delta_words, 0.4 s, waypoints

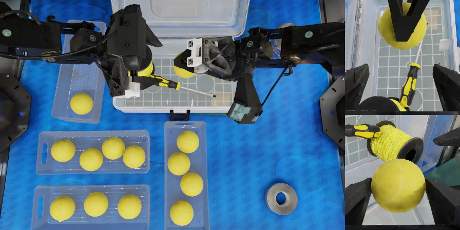R 33 510 212, -73 67 13, -68 -72 -14, 53. L -29 498 213, 74 67 12, 1 18 -98, 62. Camera 678, 0 98 20, 100 0 0

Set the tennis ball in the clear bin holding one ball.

R left 14 up 14 away 3 tipleft 2 close 6 L right 40 up 3 away 3 tipaway 1 cw 1 tipright 2 open 1
